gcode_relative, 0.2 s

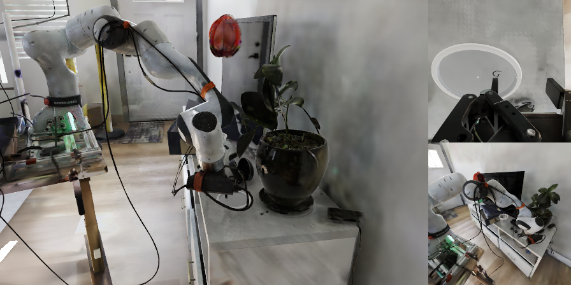R 422 -520 20, 26 32 -91, -77 64 1, 66. Camera -1 -1367 567, 41 84 -35, 90 -44 0

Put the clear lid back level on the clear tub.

G91 G1 X0.1 Y-0.1 Z-0.3 A0.0 B0.0 C0.0 S66.3
